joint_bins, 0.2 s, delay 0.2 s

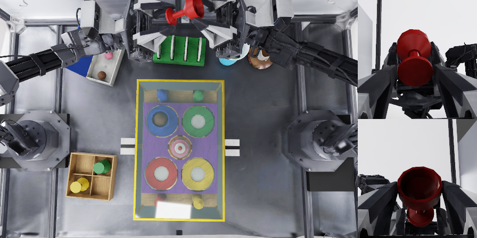R joints -45 9 24 -34 -80 37, 256 -41 403, 1 81 58, 100 1 -3, 44. L joints 42 16 22 35 -83 -34, 256 17 371, 0 -82 57, -100 1 1, 39. Camera -2 -7 865, 9 1 -100, 0 -100 -1

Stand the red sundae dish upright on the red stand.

128 128 128 128 128 128 0 128 128 128 128 128 128 233
